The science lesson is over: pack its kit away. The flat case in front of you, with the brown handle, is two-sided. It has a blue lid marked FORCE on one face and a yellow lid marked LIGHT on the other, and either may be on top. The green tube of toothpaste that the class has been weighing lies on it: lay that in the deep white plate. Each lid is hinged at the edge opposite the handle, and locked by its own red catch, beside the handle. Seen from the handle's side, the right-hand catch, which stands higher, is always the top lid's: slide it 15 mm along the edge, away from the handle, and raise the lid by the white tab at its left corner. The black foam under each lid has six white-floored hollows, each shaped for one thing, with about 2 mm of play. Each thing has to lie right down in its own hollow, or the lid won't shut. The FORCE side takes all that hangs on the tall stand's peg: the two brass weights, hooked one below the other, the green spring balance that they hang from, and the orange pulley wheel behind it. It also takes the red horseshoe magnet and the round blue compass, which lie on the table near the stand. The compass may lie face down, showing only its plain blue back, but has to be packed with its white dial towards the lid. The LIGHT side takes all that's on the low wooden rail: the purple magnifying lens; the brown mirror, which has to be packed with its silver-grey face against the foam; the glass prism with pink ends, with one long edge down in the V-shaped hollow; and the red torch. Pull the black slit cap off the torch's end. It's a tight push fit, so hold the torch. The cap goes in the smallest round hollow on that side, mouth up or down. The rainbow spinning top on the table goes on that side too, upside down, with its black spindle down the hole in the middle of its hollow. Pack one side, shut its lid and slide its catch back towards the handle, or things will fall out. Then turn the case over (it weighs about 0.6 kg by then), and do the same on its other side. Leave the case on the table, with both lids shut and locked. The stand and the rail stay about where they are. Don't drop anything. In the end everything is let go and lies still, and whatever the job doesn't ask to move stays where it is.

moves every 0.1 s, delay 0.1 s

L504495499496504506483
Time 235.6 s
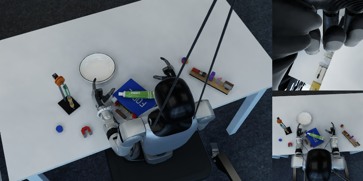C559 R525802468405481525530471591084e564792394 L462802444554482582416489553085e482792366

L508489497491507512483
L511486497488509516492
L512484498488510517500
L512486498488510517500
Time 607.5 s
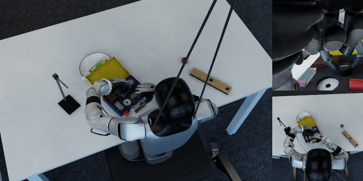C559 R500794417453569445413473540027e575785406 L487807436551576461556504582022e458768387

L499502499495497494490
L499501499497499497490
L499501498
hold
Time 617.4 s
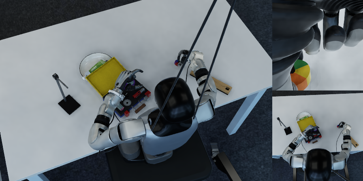C559 R552809482426567489505522597034e575772420 L503777437595529515504442581051e459779368

R477492484489502522490
R477491483489502521490
R477490483489502521490
R477489483489502521490
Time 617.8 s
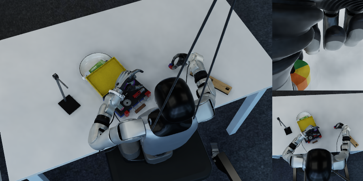C559 R544808476413545482500536593034e574774418 L504777437595529515505442581051e459779368

R479488483488502521490
R479487483488502521490
R480487483488501521490
R479487482488501521490
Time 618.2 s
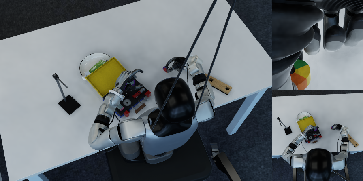C559 R537805469404521479492549587034e573778416 L504777437595529515505442581051e459779368

R480486482488501521490
R481484482488500521490
R482483482488500521490
R483483482487500521490
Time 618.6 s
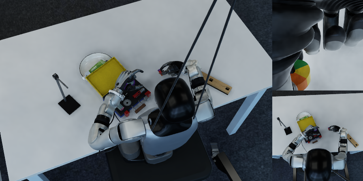C559 R530802462402495479480559578034e571781413 L504777437595529515505442581051e459779368

R483483481487500521490
R484482482487499521490
R484482481488499520490
R485481481488499520490
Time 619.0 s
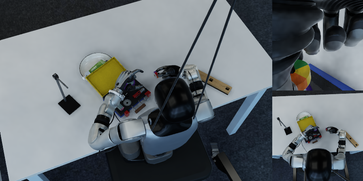C559 R523797456407469481465564568034e569784410 L504777437595529515505442581051e459779368

R486480481488499521490
R487480482488498521490
R488480482487498521490
R489479481487498521490
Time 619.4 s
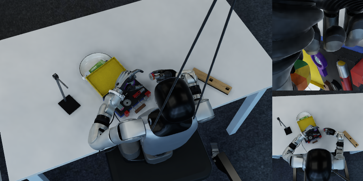C559 R518792449417446487449563558034e566787406 L504777437595529515505442581051e459779368

R493485487492498514490
R495486488493498513490
R495487488493498512490
R494486487493498513490
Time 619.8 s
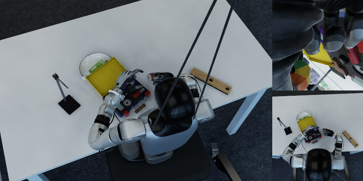C559 R515787445428431493438560551034e563789403 L504777437595529515505442581051e459779368

R496489491496499509490
R497491492496499508490
R498491493496498508490
R497491492496498508490
